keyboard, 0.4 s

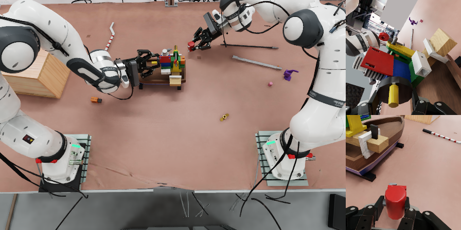R 112 959 808, -79 57 -23, -31 -6 95, 38. L -78 866 641, 89 22 41, 2 86 -50, 56. Camera 1027, 0 93 37, 100 0 0

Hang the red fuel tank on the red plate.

R> d9 r22 s25 i6 q13 l8 x38 L> x40
